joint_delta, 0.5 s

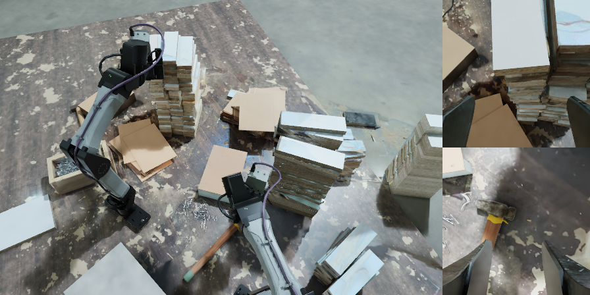R joints 55 71 70 -57 28 36, 208 -117 214, 64 10 -76, 19 -98 3, 43. L joints 6 82 109 -50 -30 -10, 355 431 434, 74 59 -34, 61 -79 -4, 81. Camera -178 -267 1103, 48 33 -81, 58 -82 1

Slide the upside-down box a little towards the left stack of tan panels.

R490693510779531426473 L507492493552498511498
